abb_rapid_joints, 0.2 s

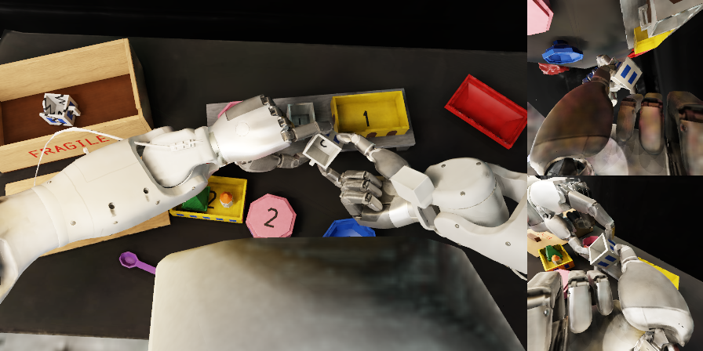R joints 90 -55 -27 104 76 -14 -17, 424 -59 128, 57 82 7, 53 -43 73, 43, tips -58 -64 202, -56 -119 202, -28 -75 100, -8 -78 93, 10 -86 82. L joints 67 -40 -3 84 -120 -44 15, 436 -26 136, 25 -75 -61, 51 -43 74, 44, tips -50 70 197, -49 124 198, -26 77 97, -6 79 93, 13 86 84. Camera 175 37 783, 30 2 -96, 6 -100 0
T_ROB_R: MoveAbsJ [89.9,-54.8,-27.0,104.1,75.8,-13.9,-16.7], vmax, fine, tool0;
T_ROB_R: g_MoveTo 43.5;
T_ROB_R: Set_thumb [-57.8,-63.9,201.6];
T_ROB_R: Set_index [-55.6,-118.8,202.0];
T_ROB_R: Set_middle [-28.3,-74.8,99.6];
T_ROB_R: Set_ring [-8.3,-77.8,93.4];
T_ROB_R: Set_little [9.9,-85.7,81.7];
T_ROB_L: MoveAbsJ [67.4,-40.0,-2.9,83.8,-119.6,-43.8,14.9], vmax, fine, tool0;
T_ROB_L: g_MoveTo 44.0;
T_ROB_L: Set_thumb [-50.4,69.6,197.2];
T_ROB_L: Set_index [-49.1,124.3,197.8];
T_ROB_L: Set_middle [-26.0,77.3,97.3];
T_ROB_L: Set_ring [-5.5,79.4,93.1];
T_ROB_L: Set_little [13.1,86.4,83.9];

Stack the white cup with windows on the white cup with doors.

T_ROB_R: MoveAbsJ [89.8,-54.7,-27.0,104.0,75.8,-14.0,-16.7], vmax, fine, tool0;
T_ROB_R: g_MoveTo 67.8;
T_ROB_R: Set_thumb [-62.2,-53.9,202.5];
T_ROB_R: Set_index [-59.8,-127.4,202.8];
T_ROB_L: MoveAbsJ [67.4,-40.1,-2.9,83.8,-119.6,-43.9,14.9], vmax, fine, tool0;
T_ROB_L: g_MoveTo 0.0;
